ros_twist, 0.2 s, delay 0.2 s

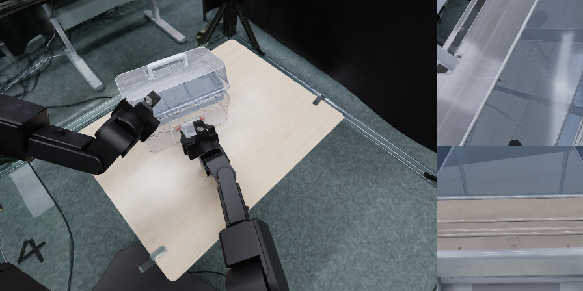R 552 142 64, 56 79 -23, 82 -58 0, 67. L 485 221 212, 89 21 -41, -6 -84 -55, 0. Camera 182 -137 744, 45 22 -86, 45 -89 0

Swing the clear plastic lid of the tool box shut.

right_twist: {linear: {x: 0.000, y: 0.000, z: 0.000}, angular: {x: 0.00, y: 0.00, z: 0.00}}
right_gripper: {position: 0.056}
left_twist: {linear: {x: -0.026, y: -0.029, z: -0.101}, angular: {x: 0.04, y: -0.08, z: -0.01}}
left_gripper: {position: 0.000}
